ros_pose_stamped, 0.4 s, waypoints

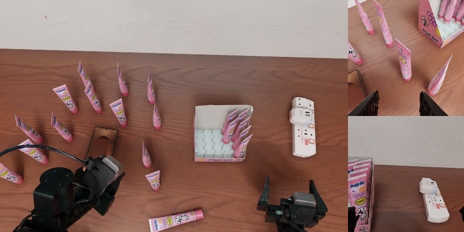R 242 -267 196, 99 -12 -6, -11 -98 15, 96. L 255 147 200, 69 -46 -57, -59 -80 -7, 35. Camera 75 -4 878, 44 2 -90, 4 -100 0
right_pose: {position: {x: 0.2421, y: -0.2672, z: 0.1962}, orientation: {x: 0.728, y: 0.011, z: 0.679, w: 0.093}}
right_gripper: {position: 0.0956}
left_pose: {position: {x: 0.2545, y: 0.1465, z: 0.1997}, orientation: {x: 0.835, y: -0.294, z: 0.451, w: 0.116}}
left_gripper: {position: 0.0347}

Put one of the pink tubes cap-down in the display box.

left_pose: {position: {x: 0.2579, y: 0.0913, z: 0.2120}, orientation: {x: 0.771, y: -0.471, z: 0.402, w: 0.147}}
left_gripper: {position: 0.0343}
